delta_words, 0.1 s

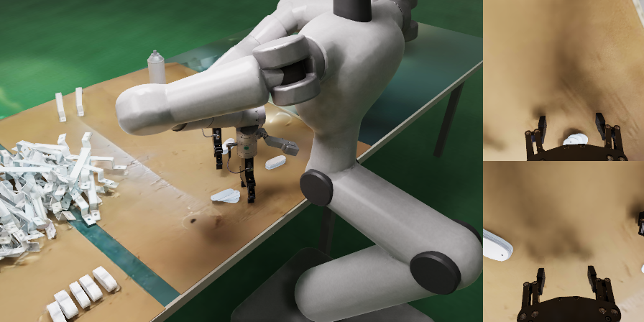R -76 834 1177, 1 100 0, 16 0 -99, 61. L 15 858 1046, 1 100 0, 25 0 -97, 70. Camera 876, 0 58 81, 100 0 0

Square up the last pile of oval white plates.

R open 1 L left 31 down 1 near 9 tipaway 0 open 1
